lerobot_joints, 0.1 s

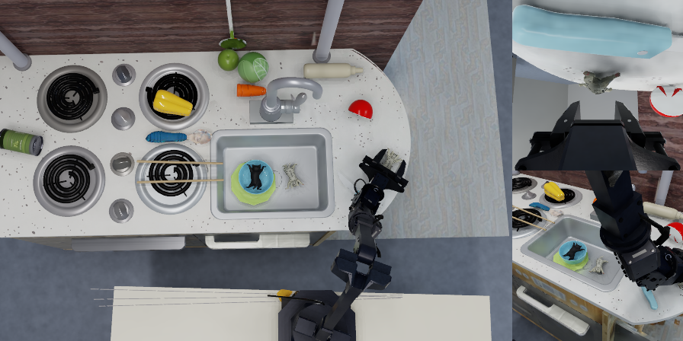R joints -20 22 46 -160 40 -10, 336 -159 42, 73 -48 -49, 55 83 0, 39. Camera 75 113 1321, 19 0 -98, -1 -100 -1
{"j1.pos": -20.3, "j2.pos": 21.7, "j3.pos": 45.9, "j4.pos": -159.7, "j5.pos": 39.5, "j6.pos": -9.8, "grip.pos": 69}

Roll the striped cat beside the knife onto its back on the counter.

{"j1.pos": -20.3, "j2.pos": 25.6, "j3.pos": 45.6, "j4.pos": -161.0, "j5.pos": 42.7, "j6.pos": -8.1, "grip.pos": 69}
